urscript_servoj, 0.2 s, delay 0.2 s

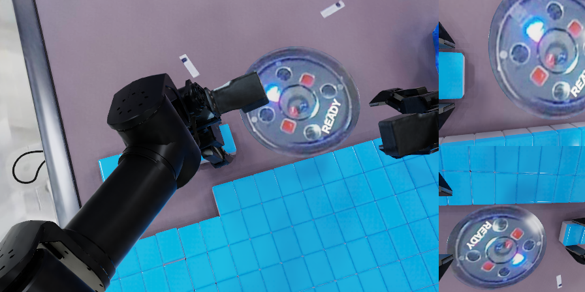R joints -21 -66 58 -106 3 18 29, 407 -275 100, 37 34 -86, 92 0 39, 65. L joints -42 4 -64 -49 -12 31 -53, 473 -16 21, 1 -35 -94, -100 -4 0, 63. Camera 158 64 925, 32 -8 -94, -25 -97 0
servoj([-0.3680, -1.1499, 1.0186, -1.8461, 0.0542, 0.3136, 0.5061]) # right
rq_move(99) # right
servoj([-0.7348, 0.0616, -1.1133, -0.8523, -0.2172, 0.5470, -0.9312]) # left
rq_move(104) # left

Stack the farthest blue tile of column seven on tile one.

rq_move(98) # right
servoj([-0.7344, 0.0576, -1.1120, -0.8561, -0.2151, 0.5511, -0.9275]) # left
rq_move(97) # left
